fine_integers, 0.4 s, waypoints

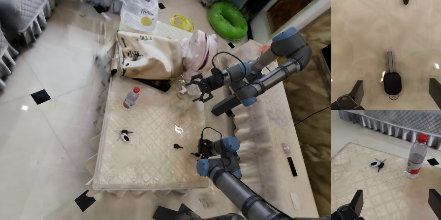R 449 102 294, 43 70 -57, 85 -53 0, 87. L 134 192 19, 0 0 -100, 43 -90 0, 87. Camera 542 692 957, -6 -53 -84, -77 -52 38
44933,10201,29411,-21408,-11847,-11152,8718,13413,19226,1856,-30627,-6879,29,8737

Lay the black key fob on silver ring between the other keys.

44909,10222,29432,-21404,-11828,-11170,8760,13018,19431,1545,-30406,-8121,-18,4721
